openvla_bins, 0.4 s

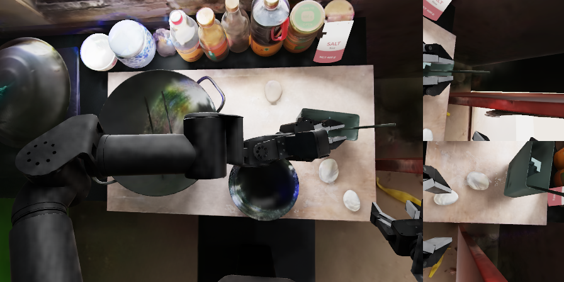R 422 155 669, 9 -42 90, 99 -8 -14, 68. L 270 -18 619, 93 -18 32, 18 98 4, 20. Camera 871, -14 -5 -99

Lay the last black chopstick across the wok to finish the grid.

128 128 128 128 128 128 163 147 126 131 129 134 128 48
